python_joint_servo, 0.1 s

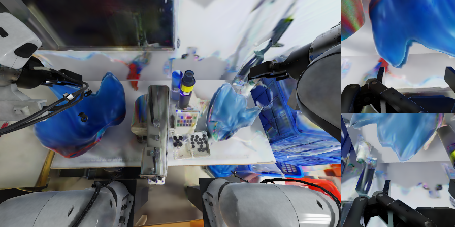R joints -5 -62 -6 -160 -2 126 -10, 353 -307 408, 48 1 -88, 0 100 1, 88. L joints 0 -63 10 -161 8 127 3, 348 311 392, 46 3 -89, 1 100 3, 88. Camera 70 1 718, 46 -3 -89, -3 -100 2
right.servo_j([-0.083, -1.090, -0.112, -2.787, -0.028, 2.206, -0.177])
right.gripper.move(0.088)
left.servo_j([0.007, -1.095, 0.170, -2.819, 0.137, 2.209, 0.055])
left.gripper.move(0.088)

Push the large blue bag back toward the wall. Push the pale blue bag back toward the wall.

right.servo_j([-0.083, -1.086, -0.129, -2.792, -0.033, 2.183, -0.210])
left.servo_j([0.014, -1.103, 0.195, -2.827, 0.140, 2.187, 0.072])
